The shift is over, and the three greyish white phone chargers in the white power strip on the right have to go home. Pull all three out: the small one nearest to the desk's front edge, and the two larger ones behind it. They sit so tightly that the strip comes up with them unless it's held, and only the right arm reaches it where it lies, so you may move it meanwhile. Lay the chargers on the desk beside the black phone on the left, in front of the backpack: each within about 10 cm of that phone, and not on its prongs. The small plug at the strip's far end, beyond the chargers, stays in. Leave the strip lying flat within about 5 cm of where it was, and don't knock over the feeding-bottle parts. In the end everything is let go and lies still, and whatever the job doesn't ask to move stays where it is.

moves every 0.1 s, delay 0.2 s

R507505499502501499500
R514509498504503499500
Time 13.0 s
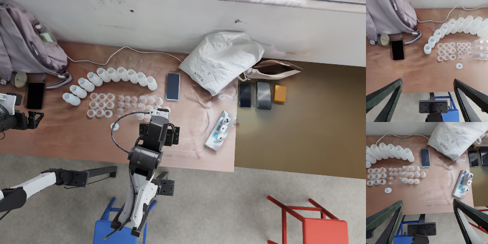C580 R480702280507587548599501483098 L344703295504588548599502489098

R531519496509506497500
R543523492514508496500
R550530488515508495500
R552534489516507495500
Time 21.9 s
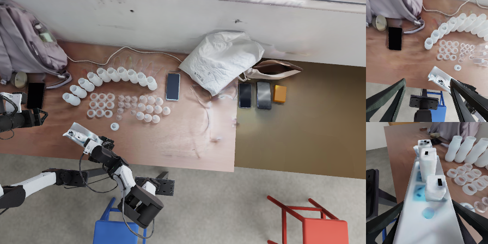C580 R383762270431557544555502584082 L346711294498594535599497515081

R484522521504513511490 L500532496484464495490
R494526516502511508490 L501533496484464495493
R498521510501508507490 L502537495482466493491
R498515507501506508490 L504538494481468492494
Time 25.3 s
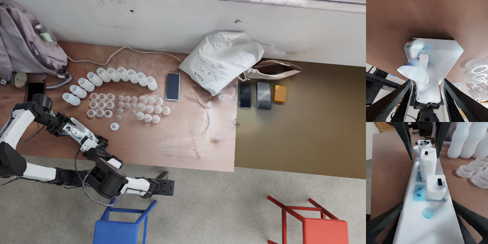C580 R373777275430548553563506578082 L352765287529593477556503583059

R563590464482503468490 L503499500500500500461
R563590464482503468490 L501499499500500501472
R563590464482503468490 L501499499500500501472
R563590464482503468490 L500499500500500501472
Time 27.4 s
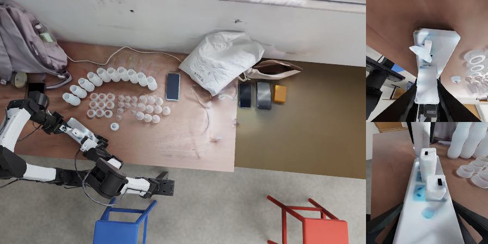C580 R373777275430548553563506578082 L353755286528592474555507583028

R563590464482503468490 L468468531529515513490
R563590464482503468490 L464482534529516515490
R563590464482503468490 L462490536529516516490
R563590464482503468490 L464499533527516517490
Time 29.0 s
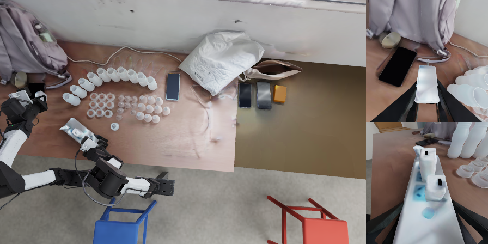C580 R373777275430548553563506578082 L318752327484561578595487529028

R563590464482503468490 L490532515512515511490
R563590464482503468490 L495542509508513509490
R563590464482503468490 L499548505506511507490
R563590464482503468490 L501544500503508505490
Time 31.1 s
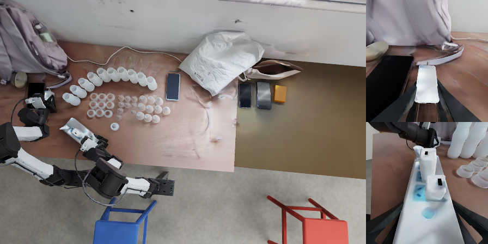C580 R373777275430548553563506578082 L312775336493537593600501507031

R563590464482503468490
R563590464482503468490
R563590464482503468490
R563590464482503468490
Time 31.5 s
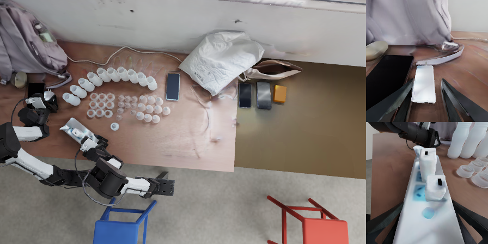C580 R373777275430548553563506578082 L312776335493538592600501507052

R563590464482503468490 L499487498
R563590464482503468490 L500475496
R563590464482503468490 L501452492502499500500
R563590464482503468490 L501434490503499501500
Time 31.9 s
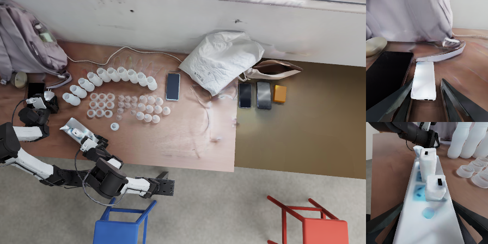C580 R373777275430548553563506578082 L313777334493542591600500508052

R563590464482503468490 L506440485498496498500
R563590464482503468490 L511453482493493496500
R563590464482503468490 L516469481488491494500
R563590464482503468490 L519473484487489493500
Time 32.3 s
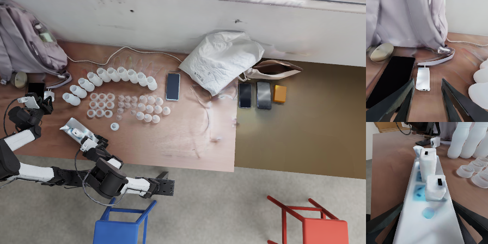C580 R373777275430548553563506578082 L314763329493549587599497510052

R563590464482503468490 L518471488487488492500
R563590464482503468490 L516467490488486492500
R563590464482503468490 L517466489488485492500
R563590464482503468490 L519468488486484491500
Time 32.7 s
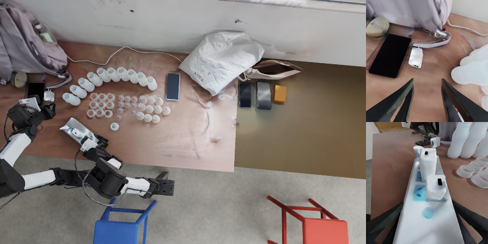C580 R373777275430548553563506578082 L324761317493574567597490522052

R563590464482503468490 L521468486485483490505
R563590464482503468490 L522469486485483490505
R563590464482503468490 L524470486484482490500
R563590464482503468490 L525472486483482489500
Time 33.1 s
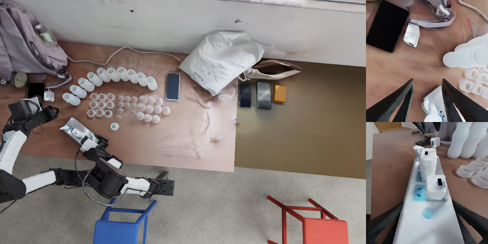C580 R373777275430548553563506578082 L332756307495591542592488537056

R563590464482503468490 L526477486482482489500
R563590464482503468490 L527482484481482488500
R563590464482503468490 L530484483480482488500
R563590464482503468490 L532485483480482487500
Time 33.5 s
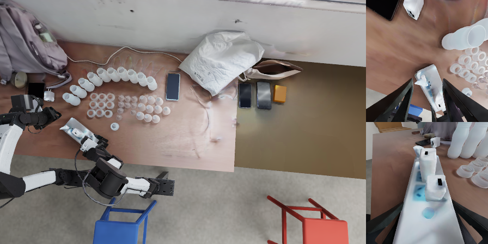C580 R373777275430548553563506578082 L340750298500598518585490552056

R563590464482503468490 L536490482479482486500
R563590464482503468490 L539495480479482485500
R563590464482503468490 L540510481482484486500
R563590464482503468490 L539522482484486488500
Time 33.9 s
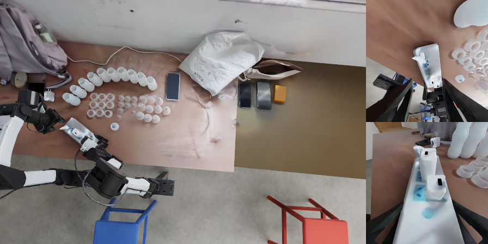C580 R373777275430548553563506578082 L350748288513598487573499568056

R563590464482503468490 L532531483488489491500
R563590464482503468490 L524535486490492493500
R563590464482503468490 L516532490494494496500
R563590464482503468490 L512529493496496497500
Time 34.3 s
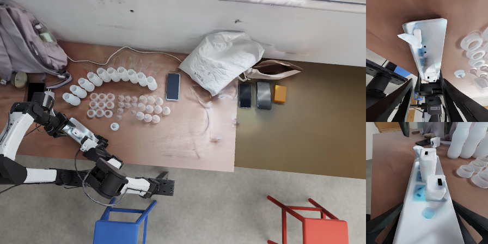C580 R373777275430548553563506578082 L358755284523595477566502575056

R563590464482503468490 L509522494497498498500
R563590464482503468490 L508516495498498498500
R563590464482503468490 L507509496
R563590464482503468490 L506504497
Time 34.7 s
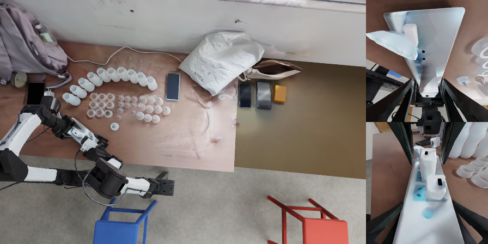C580 R373777275430548553563506578082 L360764282525594476564503577056

R563590464482503468490 L506502497
R563590464482503468490 L506502498
R563590464482503468490 L506502498498499499460
R563590464482503468490 L506502498499499499460
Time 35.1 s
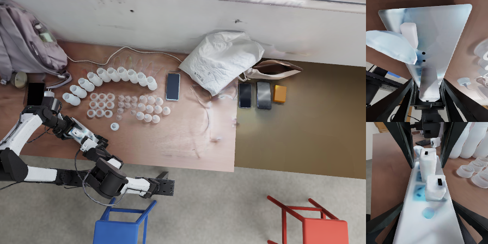C580 R373777275430548553563506578082 L361765282526593476564503577056

R563590464482503468490 L504502498499499499463
R563590464482503468490 L503501497498499499473
R563590464482503468490 L503501497498499499473
R563590464482503468490 L503502498499499499473
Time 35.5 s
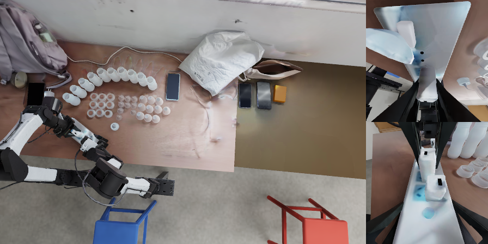C580 R373777275430548553563506578082 L361765282526593476564502577027

R563590464482503468490 L503502498
R563590464482503468490 L503501497
R563590464482503468490 L503501497
R563590464482503468490 L503501497
R563590464482503468490 L503501497
R563590464482503468490 L503501497
R563590464482503468490 L503501497
R563590464482503468490 L503501497
R563590464482503468490 L504497498
R563590464482503468490 L504492499
R563590464482503468490 L504486501
R563590464482503468490 L504479502
R563590464482503468490 L504465502
R563590464482503468490 L504451503
R563590464482503468490 L496446509509502502490
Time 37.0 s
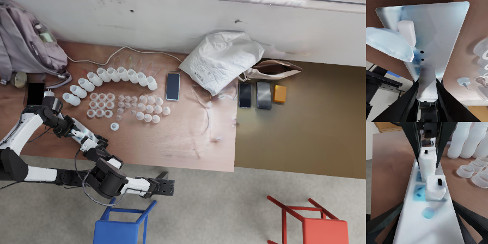C580 R373777275430548553563506578082 L361762283525593474564504577027

R563590464482503468490 L486449523519506506490
R563590464482503468490 L471455532527510511490
R563590464482503468490 L458463535530512515490
R563590464482503468490 L441478538532513518490
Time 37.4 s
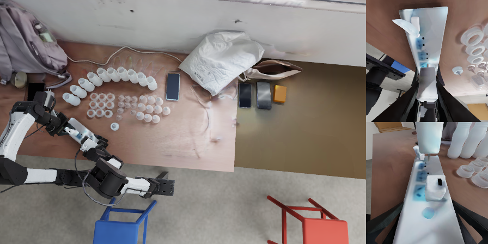C580 R373777275430548553563506578082 L360748285522596481566499575027

R563590464482503468490 L428488541532514520490
R563590464482503468490 L420496538530515521490
R563590464482503468490 L418503530526516522490
R563590464482503468490 L419505528524517522490
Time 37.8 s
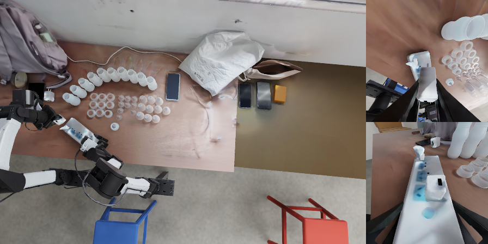C580 R373777275430548553563506578082 L341745300506599516573484567027

R563590464482503468490 L421504527523518522490
R563590464482503468490 L423503528523518522490
R563590464482503468490 L426505528523518521490
R563590464482503468490 L430511528521518519490
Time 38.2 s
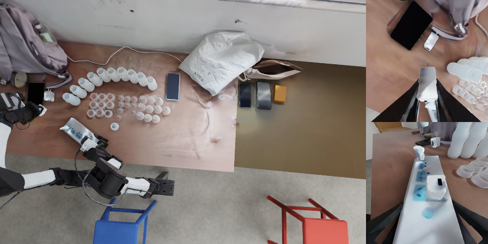C580 R373777275430548553563506578082 L316749311490590543581483555027

R563590464482503468490 L433515528520519518490
R563590464482503468490 L435514530521519517490
R563590464482503468490 L437513531522519517490
R563590464482503468490 L447518529521518515490
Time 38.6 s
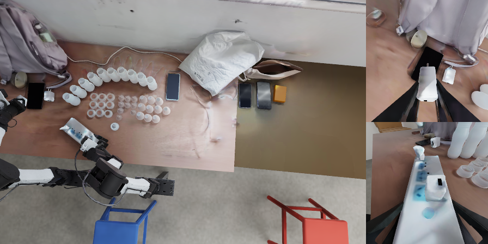C580 R373777275430548553563506578082 L289752323478570568591489541027

R563590464482503468490 L454520529521517514490
R563590464482503468490 L471523524518514512490
R563590464482503468490 L485528517515511510490
R563590464482503468490 L495525510509508506490
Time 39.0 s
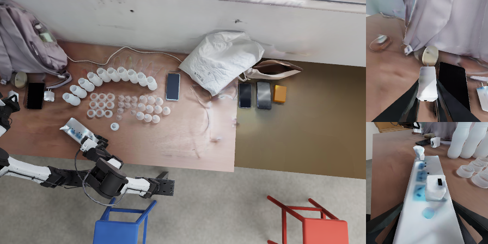C580 R373777275430548553563506578082 L269765333479546586597496525027

R563590464482503468490 L498523503504505503490
R563590464482503468490 L497514499501503502490
R563590464482503468490 L495507499501501503490
R563590464482503468490 L494505498
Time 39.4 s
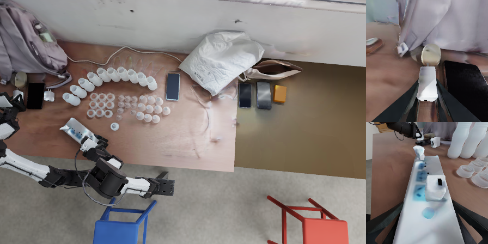C580 R373777275430548553563506578082 L269774336483539591598498519027

R563590464482503468490 L494504498
R563590464482503468490 L495504497
R563590464482503468490 L495504497
R563590464482503468490 L494504497
